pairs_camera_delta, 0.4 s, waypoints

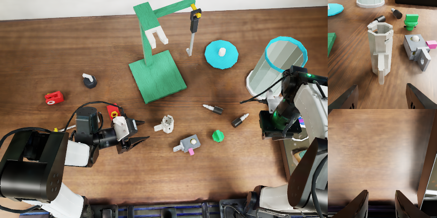R 313 83 812, -2 55 84, 100 3 1, 28. L -65 69 860, 90 -15 41, 31 88 -35, 49. Camera 890, -1 -36 -93

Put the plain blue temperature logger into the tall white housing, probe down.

R: position x=+124 y=-68 z=-31 rotation rx=-1.2 ry=+3.9 rz=+9.6 | L: position x=+0 y=+0 z=+0 rotation rx=+0.0 ry=+0.1 rz=+0.1 grip=+1
